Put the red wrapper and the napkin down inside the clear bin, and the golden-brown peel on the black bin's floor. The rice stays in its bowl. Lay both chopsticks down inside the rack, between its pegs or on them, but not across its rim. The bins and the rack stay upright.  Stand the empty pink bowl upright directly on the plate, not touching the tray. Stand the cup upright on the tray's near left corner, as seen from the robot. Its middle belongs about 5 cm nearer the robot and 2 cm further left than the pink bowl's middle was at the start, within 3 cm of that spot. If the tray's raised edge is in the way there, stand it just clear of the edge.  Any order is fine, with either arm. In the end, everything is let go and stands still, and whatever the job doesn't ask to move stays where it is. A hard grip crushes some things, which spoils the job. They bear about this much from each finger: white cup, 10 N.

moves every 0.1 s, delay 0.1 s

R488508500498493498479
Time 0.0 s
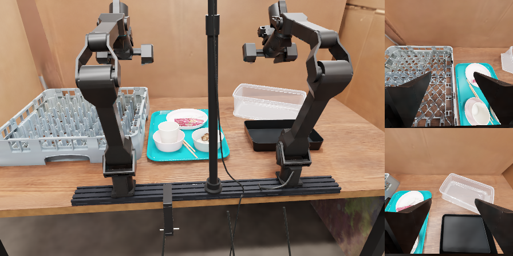C529 R563568500494565576600500508087 L440567488493564577600501508086

R476515500496487495480
R463524500493479492493
R456528501491475491509
R454531501491474491500
R453530500491474491500
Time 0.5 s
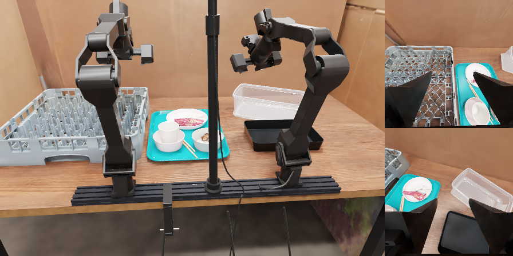C529 R545580500478575562590492542066 L440567488493564577600501508086

R453529500491474491500
R454529500491474490500
R454529500492474491500
R454530500491474491500
R456532499491473491500
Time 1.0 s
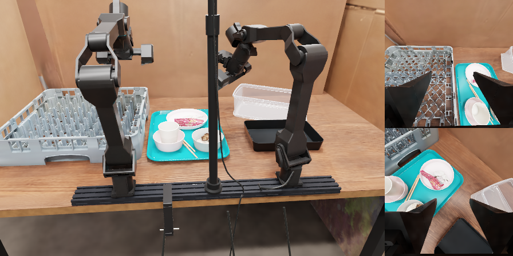C529 R525594499469587539565489575066 L440567488493564577600501508086

R459534500491473491500
R462536499492474491500
R465538499492474491500
R474532499493480493500
R481525500495485494500
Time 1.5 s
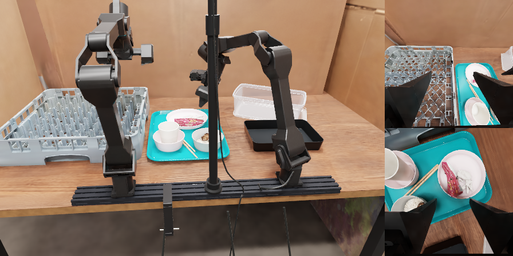C529 R506612498472595510523497597066 L440567488493564577600501508086

R491512500498492497500
R496503500500497499500
hold
hold
hold
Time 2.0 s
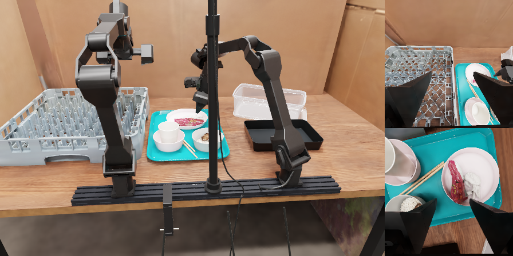C529 R503617498475597504514500599066 L440567488493564577600501508086

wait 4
R489507507500491502486
R477515512500483504486
R469522516500476505500
R468526516500475505506
R475526510500484503500
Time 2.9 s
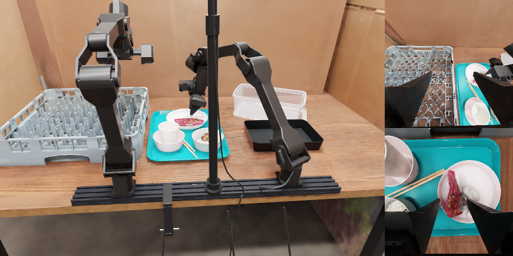C529 R493624503469595497490500599052 L440567488493564577600501508086

R482526504500494501500
R488526500
R491524500
R496514499
R499505499
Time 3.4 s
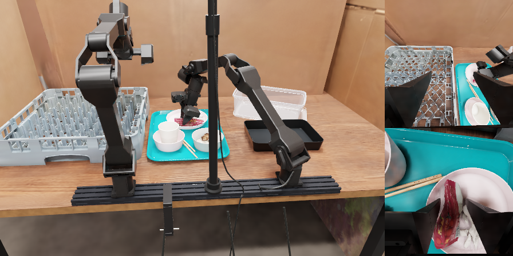C529 R485636504467594494479500598050 L440567488493564577600501508086

hold
hold
hold
R501501500500501500460
R501501500500501500460
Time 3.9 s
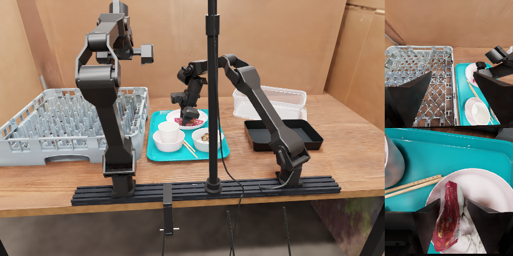C529 R486636504468594493480500598037 L440567488493564577600501508086

R500501500500500500464
R499499501500500500475
R499499501500500500476
R500500500500500500476
R502486500502500501490
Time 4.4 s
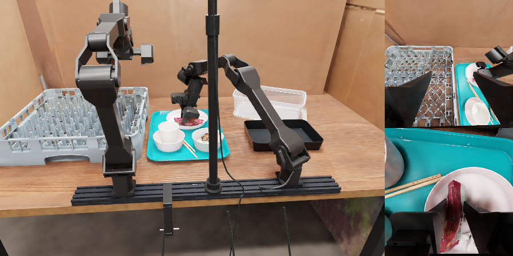C529 R486637504468594493481500598025 L440567488493564577600501508086

R504472500503500502490
R507453502504499504490
R510441502505499505490
R520441505506503505490
R529446508506506506490
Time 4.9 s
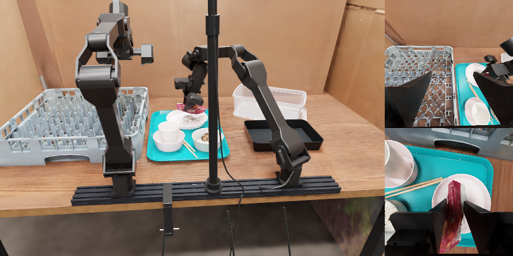C529 R490614505462592501481491598025 L440567488493564577600501508086

R542463512502521504490
R550475515499533503490
R558488518497539502490
R562495519497538502490
R564497519497537502490
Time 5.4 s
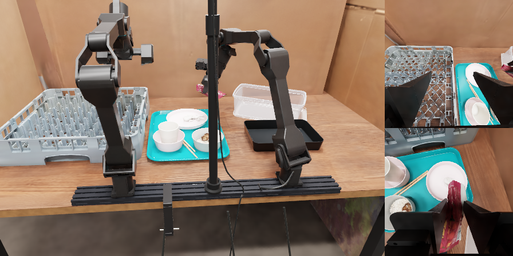C529 R516603514464591521532491594025 L440567488493564577600501508086

R563497519497537502490
R563497519497537502490
R563498518497537502490
R564497518497537502490
R564497518496537502490
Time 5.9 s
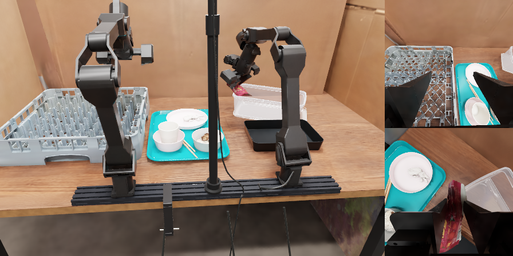C529 R544601523479592535580495560025 L440567488493564577600501508086

R564496519497537502490
R564498519497537502490
R564498518497537502490
R564498518497537502490
R558506517497537502490
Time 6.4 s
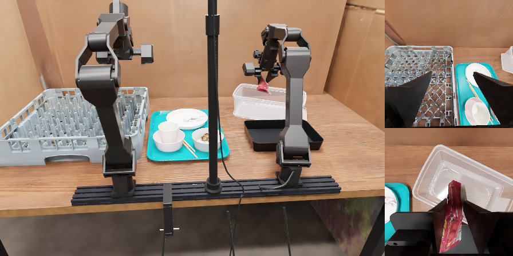C529 R580600533503593536600499494025 L440567488493564577600501508086

R552514515497537502490
R534528512498522501490
R521537508499507500490
R509544506
R503546504
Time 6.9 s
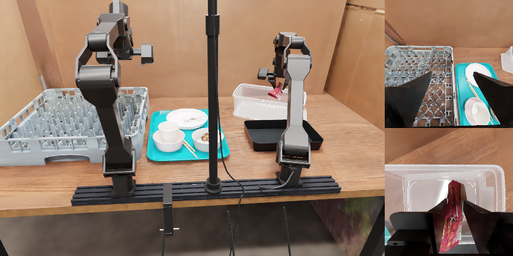C529 R596612538514594530592498462025 L440567488493564577600501508086

R500546503
R500547504
R501539503
R501530502
R500515501
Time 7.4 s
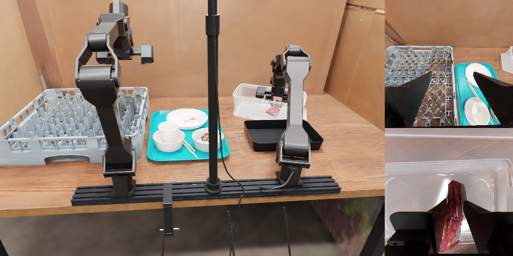C529 R596634539514594530593498462025 L440567488493564577600501508086

R499505500
R500500500
hold
R500499501500500500540
R500499501500500500540
R499500500500500500536
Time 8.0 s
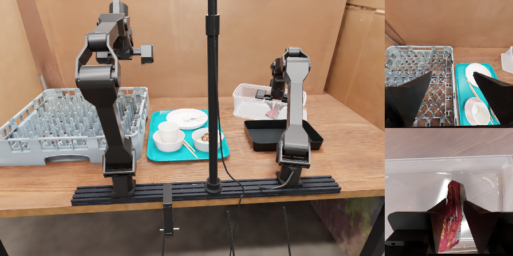C529 R596636539514594530593498462049 L440567488493564577600501508086

R499501500500500500515
R499486497
R498472494
R496451490
R496440487
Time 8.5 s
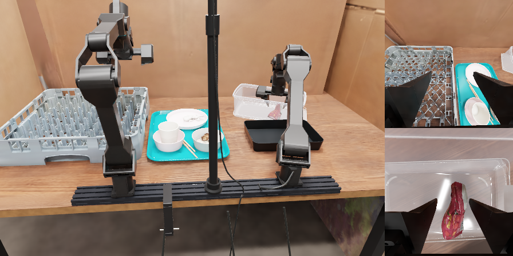C529 R596629538514594530593498462064 L440567488493564577600501508086

R488440485
R481447485
R462467485501501500500
R449482484502501500500
R438495484502501500500
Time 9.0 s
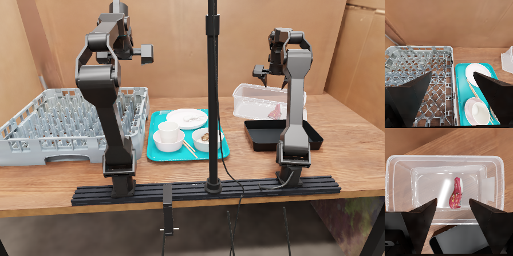C529 R581605530514594531592499462064 L440567488493564577600501508086

R437499485503501500500
R436500485
R435500485502501500500
R435499485503501500500
R436499485503501500500
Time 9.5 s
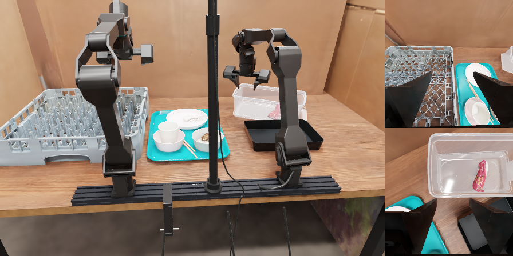C529 R553604523516592535592499461064 L440567488493564577600501508086

R436500484
R436500485502501500500
R436502485503501500500
R436504485503501500500
R438514486503501500500
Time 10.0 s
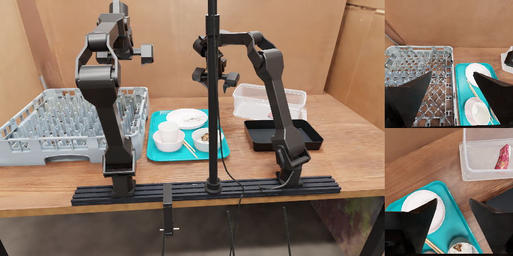C529 R517605515517590540591501460064 L440567488493564577600501508086

R440522487503501499500
R446531489
R451534490503501500500
R473521494
R491507498
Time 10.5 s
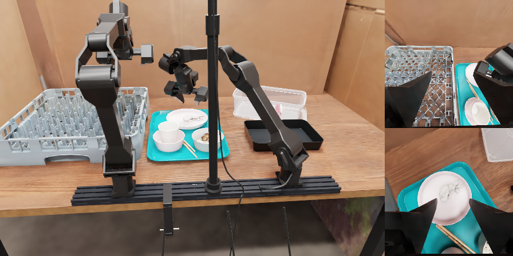C529 R492619509518588544591501459064 L440567488493564577600501508086

R501499502
R501498501
hold
hold
hold
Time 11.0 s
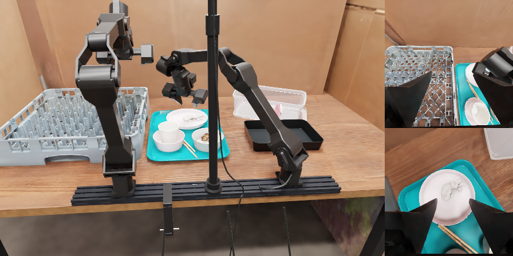C529 R493618510519588544591502458064 L440567488493564577600501508086

hold
R496509505498507507500
R493518510496513514500
R493525513495515515500
R494526513496513513500
R496525512498507507500
R500525511499503503500
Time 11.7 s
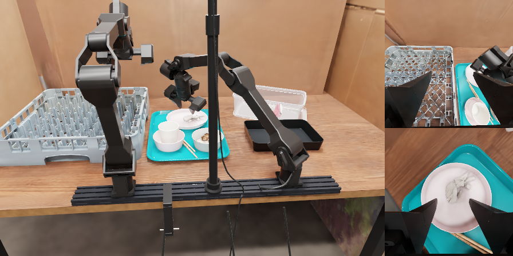C529 R491629515509593536578516440064 L440567488493564577600501508086

R502523509
R501520507
R500512504
R500504502
R500500500
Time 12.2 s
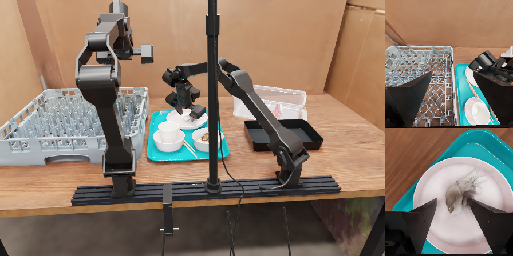C529 R491636518509593536578516439064 L440567488493564577600501508086

hold
hold
hold
hold
R500501500500500500460
R500501500500500500460
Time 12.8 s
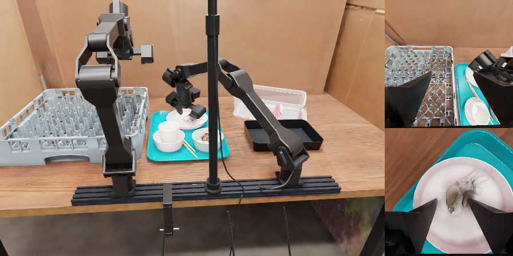C529 R491637518509593535578516439050 L440567488493564577600501508086

R500500500500500500460
R501500499500500500470
R500500500500500500474
R500501500500500499475
R499500499500499500475
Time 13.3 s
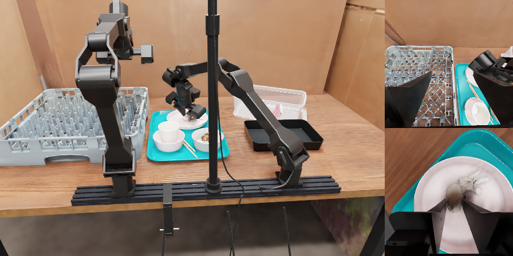C529 R491636518509593536578516439026 L440567488493564577600501508086

R502486500502500501490
R503472501504500502490
R506452502506500505490
R508440502508500506490
R521440505508499506490
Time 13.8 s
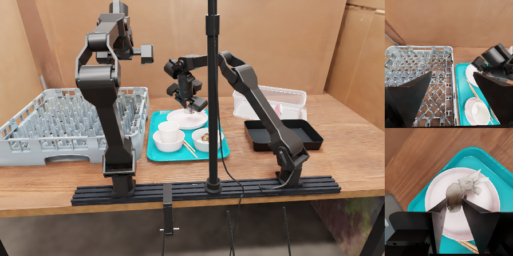C529 R492624519505591541577523441026 L440567488493564577600501508086

R531445508507499505490
R546462511503496501490
R555476514499494497490
R562489515497493496490
R563494516497494497490
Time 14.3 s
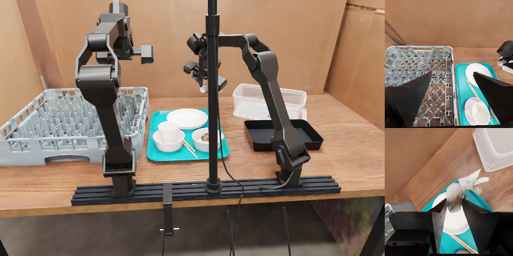C529 R516603525499590545581527448026 L440567488493564577600501508086

R563497516498494497490
R562496516498494496490
R563496516498494496490
R562496516498494497490
R562497516498494497490
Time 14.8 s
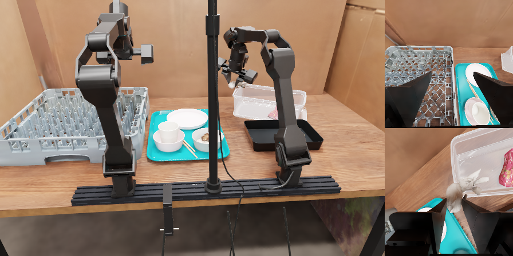C529 R544601532499591541586522454026 L440567488493564577600501508086

R562497516497494497490
R557504516497494496490
R552513515498494496490
R534528511499496498490
R520538508
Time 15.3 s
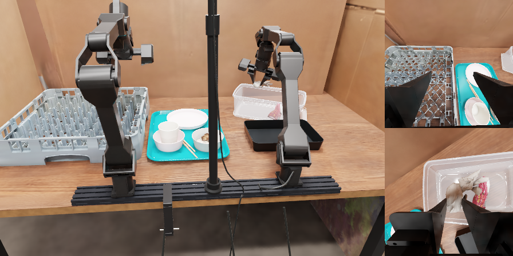C529 R572605540499593536591516462026 L440567488493564577600501508086

R508544506
R503545504
R500545503
R500545504
R501537504
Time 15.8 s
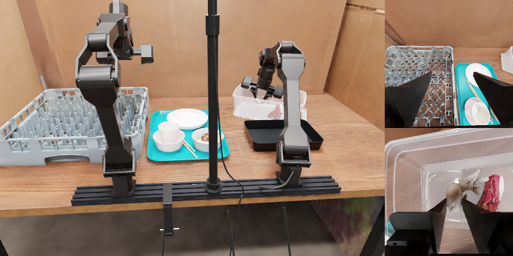C529 R575627542498593536591516462026 L440567488493564577600501508086

R501530502
R500515501
R500505500
hold
hold
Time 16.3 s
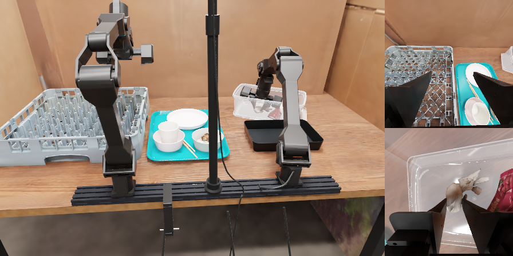C529 R575636542498593536591516462026 L440567488493564577600501508086

R500500500500500500540 L497507492495504501460
R500499500500500500540 L495515484491508502460
R500499500500500500540 L493520478488511503460
R500499501500500500537 L493521477488513503477
R500488497500500500517 L493521476487513503500
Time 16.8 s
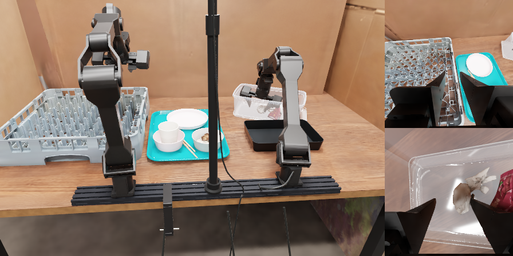C529 R575636543498593537591517463077 L437574480501575567600504494028

R498475494500500500509 L493521476487512503500
R496456489 L493521477487512503500
R496441488 L492521477487512503500
R490440484 L492521476487513504500
R486445481 L492521476487513503500
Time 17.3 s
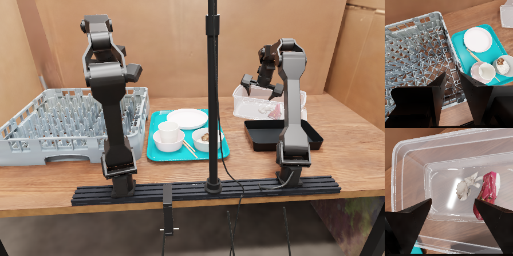C529 R573615537498593536591517463086 L434584468509588547596505472027

R472463473500491499500 L492521476487512503500
R461478467500483497500 L492521476487512503500
R452492463499479496500 L493519478488511503500
R449497461499481497500 L493517480489510503500
R449499461500482497500 L496510489494506502500
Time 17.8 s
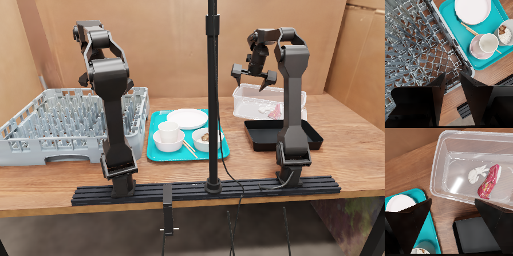C529 R554604521493594534598512487086 L430594456513596525588501452027

R449498461500481497500 L498504496
R449498461500480497500
R449499461500481497500
R449499461500481497500
R449498461500481497500
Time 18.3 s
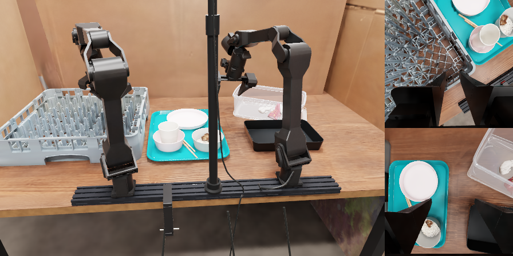C529 R531604503487594530598508516086 L430595455513596523587500450027

R450498460500481497500
R450499461500481496500
R449498461500481497500
R449498461500481497500
R450501461500481497500
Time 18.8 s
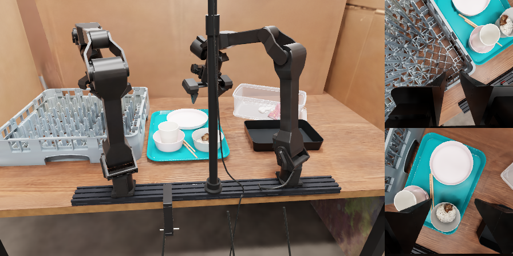C529 R503603482482595524586503551086 L430595455513596523587500450027

R450504461500481497500
R452509463500482497500
R455512467500483497500
R466512475500487498500
R475509482500490499500
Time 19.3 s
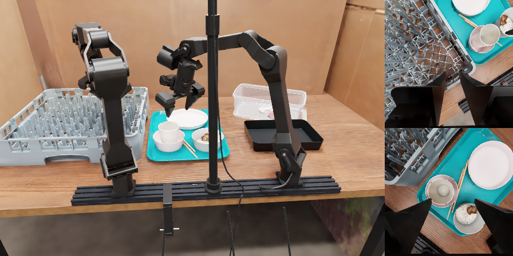C529 R480608464481597518567499574086 L430595455513596523587500450027

R489505492500495499500
R496501497
hold
hold
hold
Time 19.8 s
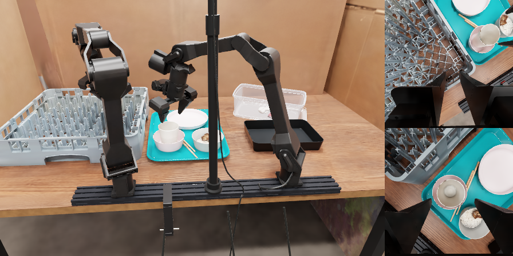C529 R478609462481597517564499577086 L430595455513596523587500450027

hold
R496511501
R493523503
R493528504
R494525504
R495522504
R495521504
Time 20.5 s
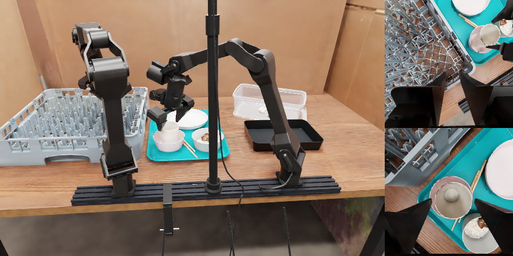C529 R475621464481597517564499577086 L430595455513596523587500450027

R497512502
R499504500
hold
hold
R500500500500501500488
R500500500500501500488
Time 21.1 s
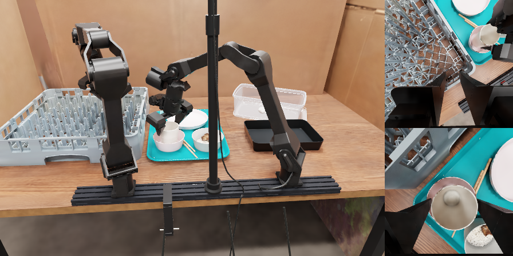C529 R474624464481597517564499577076 L430595455513596523587500450027

hold
hold
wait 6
R501485500
R502469500
R509457499
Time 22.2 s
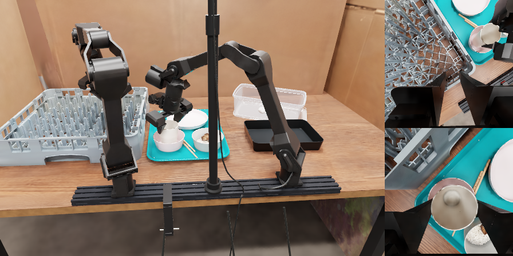C529 R474621464481597517564499577074 L430595455513596523587500450027

R517454499
R534469500501503500500 L514504498501501501500
R550485499500505500500 L527507496501503503500
R560498499500507500500 L544512493502505505500
R562501499500507500500 L554515490502506506500
